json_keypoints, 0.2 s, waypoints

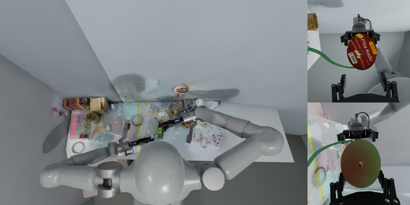R 263 -35 255, -23 94 -25, 3 26 97, 68. L 189 41 236, 20 -95 25, 2 26 97, 70. Camera 71 14 1275, 32 0 -95, -3 -100 -1
{"right": {"points": [290.9, -147.5, 284.6, 262.1, -46.0, 212.5, 264.3, -23.2, 297.2]}, "left": {"points": [165.3, 155.3, 206.6, 189.9, 53.1, 279.9, 187.7, 29.8, 192.8]}}

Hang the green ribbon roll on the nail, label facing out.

{"right": {"points": [290.9, -147.4, 284.9, 262.7, -40.5, 232.8, 263.9, -28.4, 277.7]}, "left": {"points": [165.4, 136.5, 212.6, 189.8, 34.1, 285.9, 186.5, 10.8, 198.4]}}
